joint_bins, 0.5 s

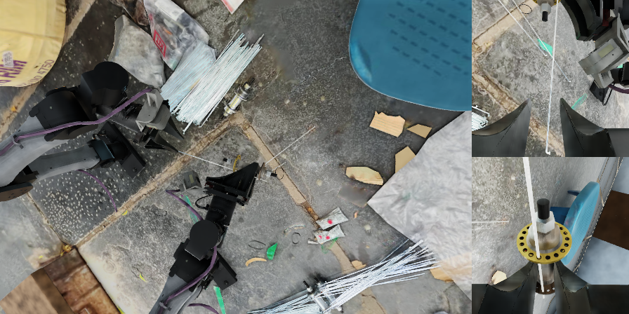R joints 21 84 48 4 -13 -96, 409 -91 178, 70 50 -50, 42 28 86, 16. L joints -8 92 77 -45 54 9, 318 69 216, 17 -84 -52, -61 -50 61, 32. Camera 654 -82 758, -41 6 -91, 69 -64 -35

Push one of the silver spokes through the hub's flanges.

128 128 128 128 128 128 0 145 119 116 91 131 169 96
